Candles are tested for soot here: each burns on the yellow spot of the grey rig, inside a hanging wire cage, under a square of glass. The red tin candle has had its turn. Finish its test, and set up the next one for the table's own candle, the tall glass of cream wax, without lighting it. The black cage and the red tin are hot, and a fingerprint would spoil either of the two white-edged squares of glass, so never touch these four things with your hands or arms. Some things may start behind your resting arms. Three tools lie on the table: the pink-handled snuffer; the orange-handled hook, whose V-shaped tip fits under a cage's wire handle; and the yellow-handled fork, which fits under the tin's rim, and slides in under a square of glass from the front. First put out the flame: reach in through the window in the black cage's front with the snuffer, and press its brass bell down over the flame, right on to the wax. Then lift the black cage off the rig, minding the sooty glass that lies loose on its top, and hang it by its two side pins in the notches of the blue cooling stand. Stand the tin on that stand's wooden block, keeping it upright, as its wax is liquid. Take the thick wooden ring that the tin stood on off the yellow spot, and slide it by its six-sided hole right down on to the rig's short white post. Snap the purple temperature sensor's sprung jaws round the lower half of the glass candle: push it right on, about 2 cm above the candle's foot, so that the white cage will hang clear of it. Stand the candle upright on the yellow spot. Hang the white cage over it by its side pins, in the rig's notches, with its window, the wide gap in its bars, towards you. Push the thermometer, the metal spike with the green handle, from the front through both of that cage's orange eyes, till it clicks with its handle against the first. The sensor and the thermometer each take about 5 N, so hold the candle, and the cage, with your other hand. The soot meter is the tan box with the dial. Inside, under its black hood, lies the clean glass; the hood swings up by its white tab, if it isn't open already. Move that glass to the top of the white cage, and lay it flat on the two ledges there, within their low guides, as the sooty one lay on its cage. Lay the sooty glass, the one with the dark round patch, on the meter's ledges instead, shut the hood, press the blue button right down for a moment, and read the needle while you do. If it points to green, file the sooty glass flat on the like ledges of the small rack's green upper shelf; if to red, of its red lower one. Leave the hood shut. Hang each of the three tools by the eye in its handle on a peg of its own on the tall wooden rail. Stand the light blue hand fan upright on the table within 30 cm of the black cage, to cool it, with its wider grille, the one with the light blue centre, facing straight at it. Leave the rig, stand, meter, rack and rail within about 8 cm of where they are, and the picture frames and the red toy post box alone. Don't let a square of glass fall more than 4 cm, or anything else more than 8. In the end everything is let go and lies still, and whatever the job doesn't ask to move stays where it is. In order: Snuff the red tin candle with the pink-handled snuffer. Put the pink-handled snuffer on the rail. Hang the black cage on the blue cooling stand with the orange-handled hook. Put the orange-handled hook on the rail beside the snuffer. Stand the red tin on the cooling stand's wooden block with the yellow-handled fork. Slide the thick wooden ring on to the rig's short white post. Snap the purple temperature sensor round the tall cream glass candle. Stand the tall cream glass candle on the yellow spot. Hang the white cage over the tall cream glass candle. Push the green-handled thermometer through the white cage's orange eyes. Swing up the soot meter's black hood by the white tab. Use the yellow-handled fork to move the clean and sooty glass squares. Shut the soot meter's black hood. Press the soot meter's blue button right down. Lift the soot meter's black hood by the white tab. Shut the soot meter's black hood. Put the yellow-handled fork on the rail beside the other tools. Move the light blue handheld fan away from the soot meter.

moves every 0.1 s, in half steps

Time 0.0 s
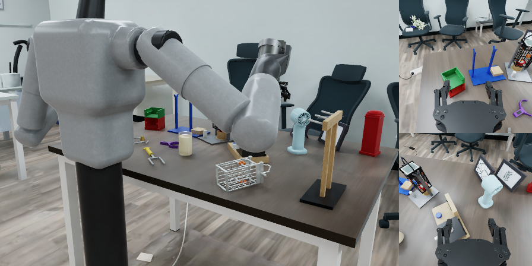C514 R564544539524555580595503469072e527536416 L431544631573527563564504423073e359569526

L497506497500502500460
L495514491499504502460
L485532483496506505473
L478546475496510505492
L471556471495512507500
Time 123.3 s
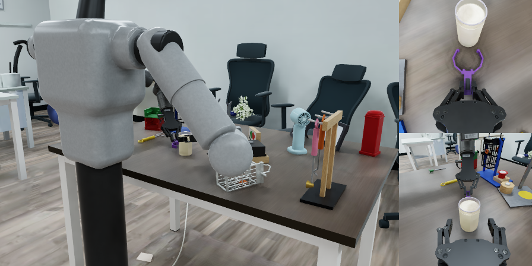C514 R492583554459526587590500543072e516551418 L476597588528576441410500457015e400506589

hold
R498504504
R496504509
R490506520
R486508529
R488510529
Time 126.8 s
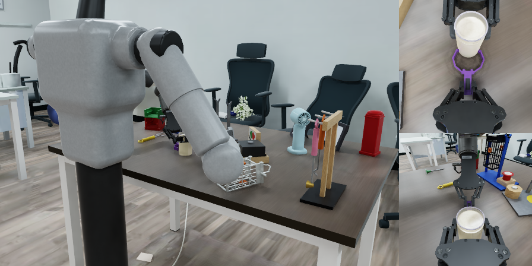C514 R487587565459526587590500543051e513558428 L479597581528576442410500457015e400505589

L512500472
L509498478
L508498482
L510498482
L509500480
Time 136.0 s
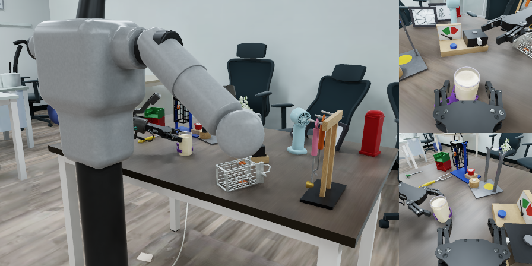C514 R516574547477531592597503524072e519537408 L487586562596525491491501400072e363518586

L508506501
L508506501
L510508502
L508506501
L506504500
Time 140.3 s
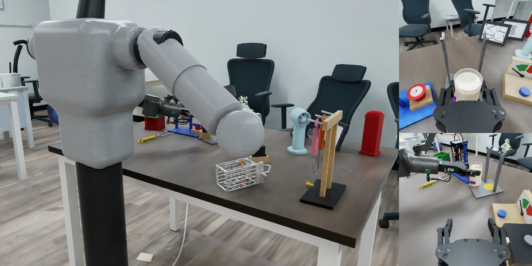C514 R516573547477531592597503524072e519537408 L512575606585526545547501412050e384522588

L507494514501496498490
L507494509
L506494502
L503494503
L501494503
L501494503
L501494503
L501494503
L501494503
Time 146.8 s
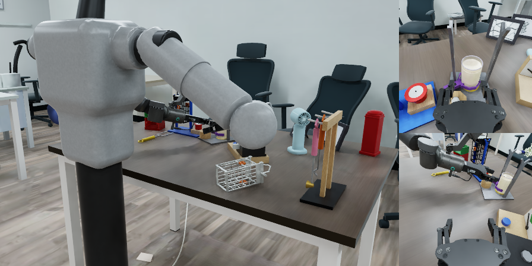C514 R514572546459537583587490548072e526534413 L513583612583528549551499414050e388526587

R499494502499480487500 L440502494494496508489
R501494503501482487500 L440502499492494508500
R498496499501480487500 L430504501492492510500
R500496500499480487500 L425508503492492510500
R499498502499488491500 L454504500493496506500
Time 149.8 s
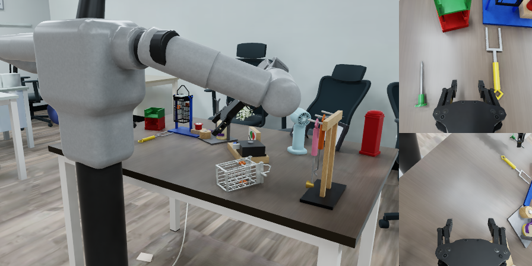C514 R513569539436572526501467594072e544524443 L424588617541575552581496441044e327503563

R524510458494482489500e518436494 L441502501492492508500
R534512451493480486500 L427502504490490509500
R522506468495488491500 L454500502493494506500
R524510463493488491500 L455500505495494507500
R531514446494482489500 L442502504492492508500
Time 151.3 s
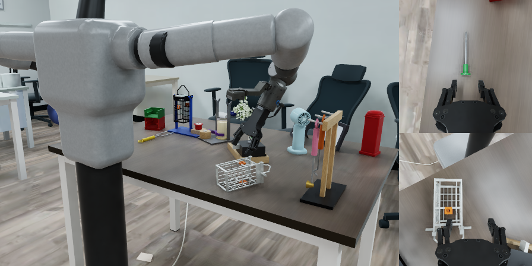C514 R532578504454588489455488589072e547493439 L395590619524586545588500452044e318500548

R516506472496490494500 L493500501
R515504474496490494500
R515504476496492494500
R512504481498494495500
R509502484499494497500
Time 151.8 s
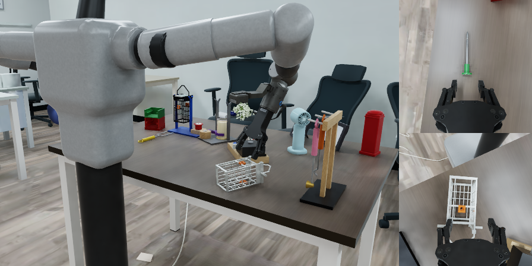C514 R535579499458589484449492586072e547491438 L395590619524586545588500452044e318500548

R508502486499496497500
R508502486497496497500
R508502486497496497500
R510502487499494497500
R506502492
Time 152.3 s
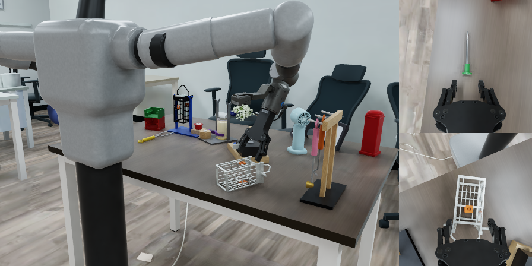C514 R537580496461590481446494584072e546490437 L395590619524586545588500452044e318500548

R503500497
hold
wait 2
R501502498497502497500
R501504498495506496500
R500508500493512497500
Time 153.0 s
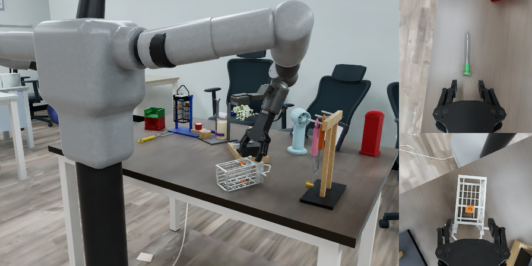C514 R537580495462590480448497586072e546490438 L395590619524586545588500452044e318500548

R501512498493518497500
R501518498494514498500
R501520498496508498500
R501516498
R501514498
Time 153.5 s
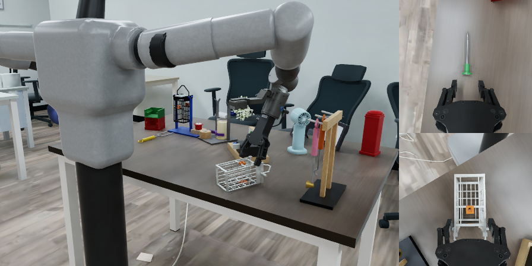C514 R537584495461590480456500590072e547490439 L395590619524586545588500452044e318500548

R500516500
R500516500
R501512498
R501510498
R500510500
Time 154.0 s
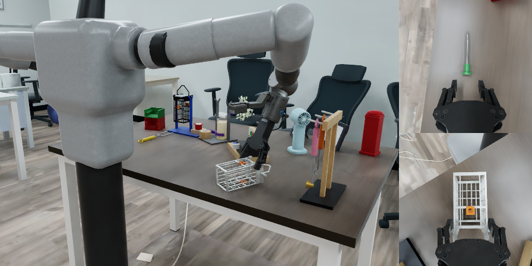C514 R537587495462590480456501590072e547491440 L395590619524586545588500452044e318500548

R500506500498500499460
R500502500498500499460e501510498
R500502500500500500460e500510494
R500502500500502500460
R502502501500502500460
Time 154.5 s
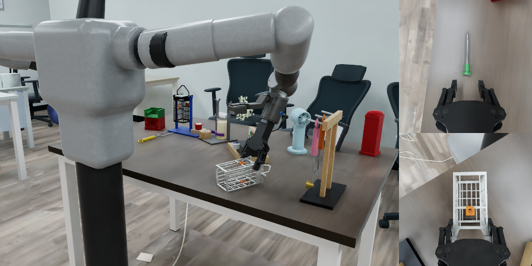C514 R537587495462590480456501590064e547492440 L395590619524586545588500452044e318500548

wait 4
R500496500
R500492500
R494482510503498497490
R488474523507496494490
R480470542512492488490
R472468556515492485490
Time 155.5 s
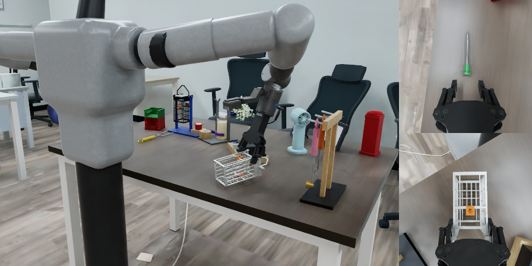C514 R535583501468593484454500589064e547491439 L395590619524586545588500452044e318500548

R474476541512492492490
R476482542511492489490
R472482556515492485490
R463478567518488484490
R477486538511492489490
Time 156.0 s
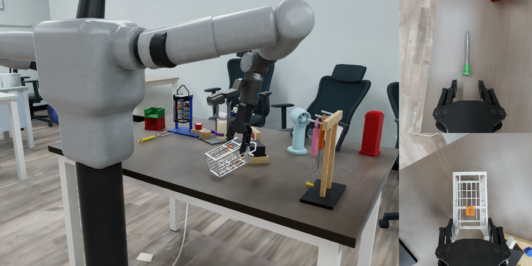C514 R528579513480598493448495585064e547488443 L395590619524586545588500452044e318500548

R476486537511492489490
R473484554515492485490
R461480566518490484490
R477486540511494489490
R475486539511492489490
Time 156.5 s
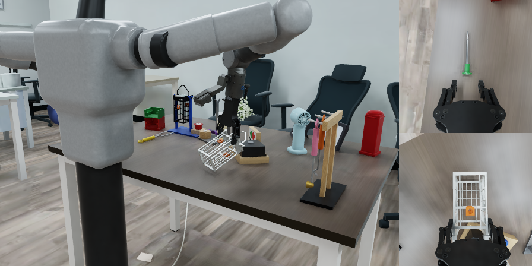C514 R522576525491600503443492582064e547485449 L395590619524586545588500452044e318500548

R472484556515492485490e495470543
R462480564516488483490e491466553
R479488535509492489490
R476488537511492489490
R470484555515492485490
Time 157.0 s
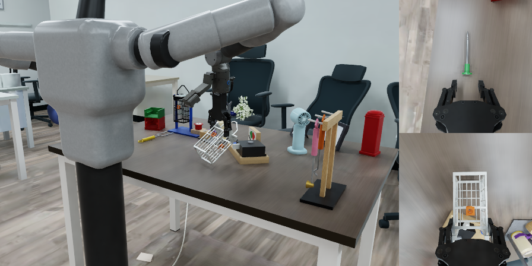C514 R515572538503599515437490577064e546480459 L395590619524586545588500452044e318500548

R460480564516490483490
R476488537510492491490
R474490537510492491490
R469488552515492485490e479476554
R461484562518488484490e474474563
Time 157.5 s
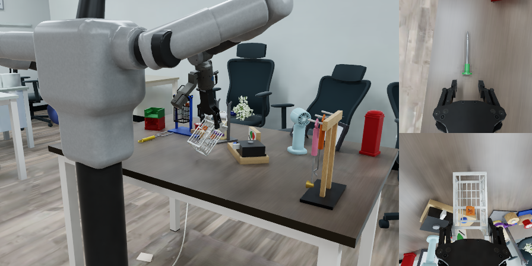C514 R508569551514595528430489571064e542475472 L395590619524586545588500452044e318500548

R466486560519486482490
R463490562519486480490
R467494547515488485490
R468500545518486484490
R467502553524484480490
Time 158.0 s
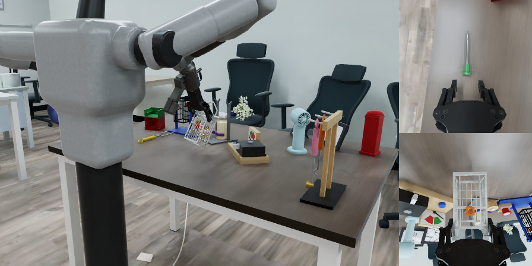C514 R500567566525584547421490560064e535473486 L395590619524586545588500452044e318500548

R460510548524480480490
R465512548524480480490
R465514546522480479490
R468512545522480479490
R482508527514488488490
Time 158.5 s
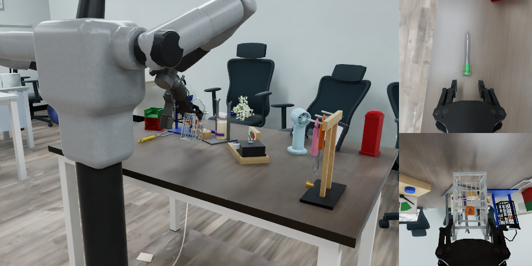C514 R491569578528567569410494543064e525474501 L395590619524586545588500452044e318500548

R486510522510492491490e490524524
R483504530514490488490e488530528
R482510523511490489490
R491506516508494492490
R495504513508496492490
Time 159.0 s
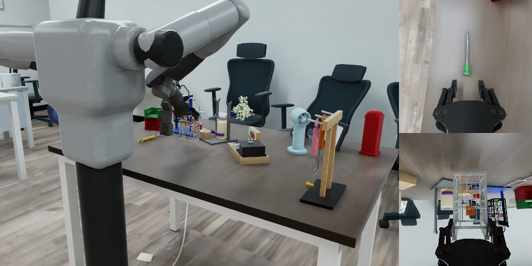C514 R487570584528557577407497536064e522479506 L395590619524586545588500452044e318500548

R494502515508496492490e500524511
R493504512507496494490e506530507
R493504512506498496490
R494500510506498496490
R494502508504496495490
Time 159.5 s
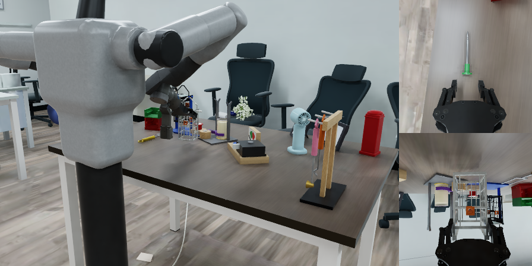C514 R485571587528551581405500532064e521483509 L395590619524586545588500452044e318500548

R496502509504496495490e506522500
R500500506e510520498
hold
hold
hold
R499502502
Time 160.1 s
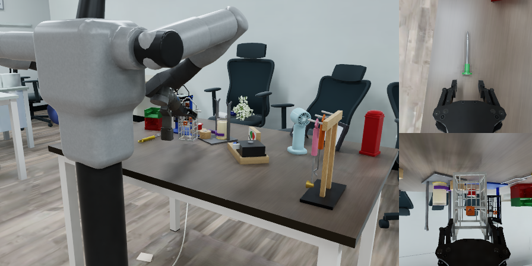C514 R485571588527550582405501531064e522486509 L395590619524586545588500452044e318500548

R500506500
R500514500
R500520500e509530499
R501516498e512532497
R501516498
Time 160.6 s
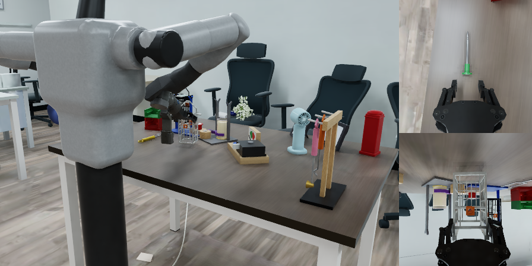C514 R485575588527550582405501531064e523490509 L395590619524586545588500452044e318500548

R500512500
R500514500
R500512500
R500512500e509526495
R498510499e511528494
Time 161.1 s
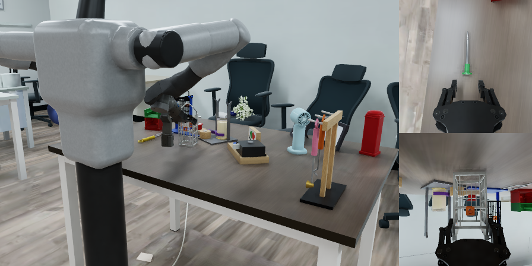C514 R485578588527549583405501531064e523494509 L395590619524586545588500452044e318500548

R501510498
hold
R500502500502500501514
R498502499502500501510
R501502498500500500508
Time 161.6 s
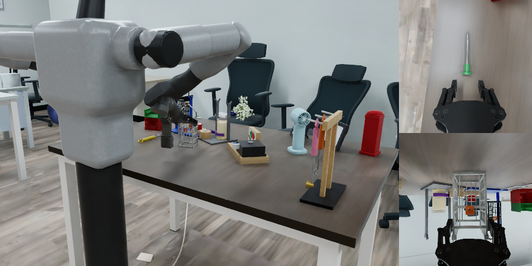C514 R485578588527549583405500531071e524496508 L395590619524586545588500452044e318500548

hold
hold
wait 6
R498498495
R498496490
R494490482499502502500
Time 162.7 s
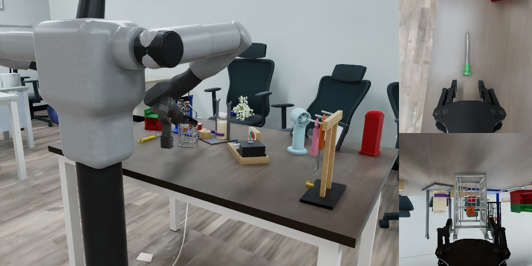C514 R485578586527550582405501531072e525495508 L395590619524586545588500452044e318500548

R492484477
R491470475498502510500
R491458475497504516500e528476470
R492442484494506524500
R493436491492506529500
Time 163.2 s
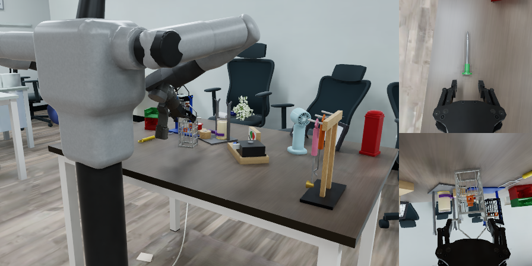C514 R483570580523558578407490536072e530491501 L395590619524586545588500452044e318500548

R499426502493508532500
R501426503492508534500e534470445
R502432510491510533500e526474453
R507440514489512530500
R512454523488514529500
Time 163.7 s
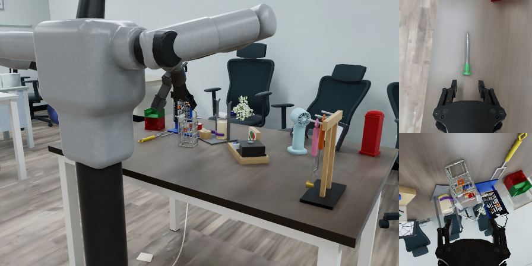C514 R484556580511573568417469547072e538486489 L395590619524586545588500452044e318500548

R515466526486514529500
R518476529482514527500
R521482528480516526500
R522484531480516526500
R518486529480516526500
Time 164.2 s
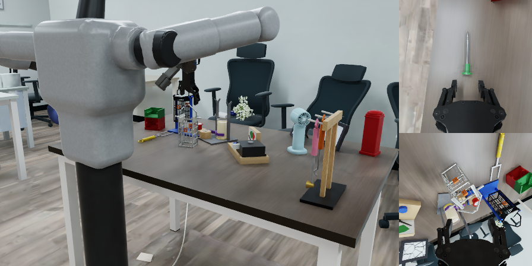C514 R489551586499585552433461563072e539487489 L395590619524586545588500452044e318500548

R518488525482516527500
R514488523483514530500
R512490518483514530500
R509490515485514531500e494500508
R505492509487514531500e498500504
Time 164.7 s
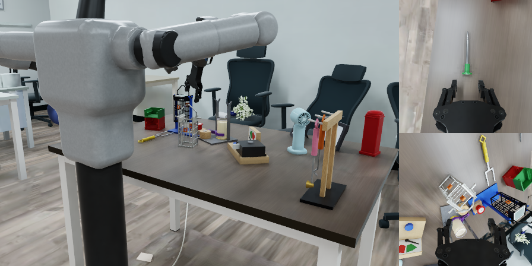C514 R491549590479590539454456577072e538490491 L395590619524586545588500452044e318500548

R510492508488514529500
R507500505486516529500
R507504505484518528500
R506512502483520525500
R509518504482522523500e494504510
